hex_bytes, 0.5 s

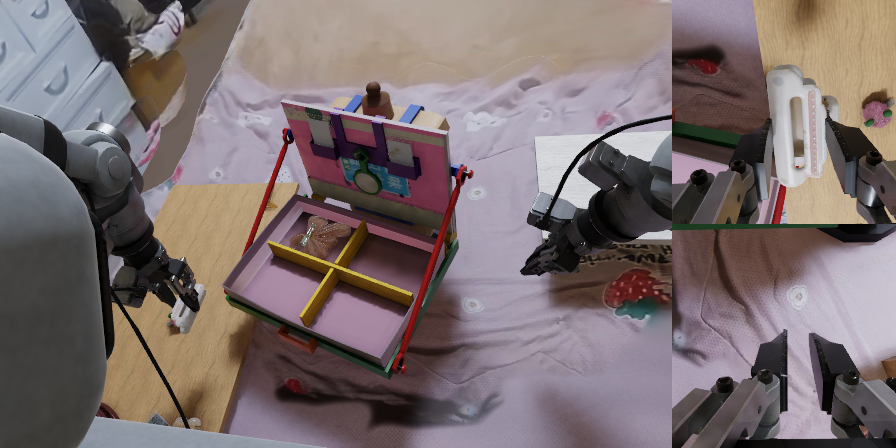R 146 674 460, -44 86 26, 52 0 86, 17. L -391 644 447, 0 100 0, -97 0 24, 32. Camera 860, -16 74 66, 98 22 0

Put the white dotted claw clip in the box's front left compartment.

800800800800800800D3267B5537798007FA812FFF
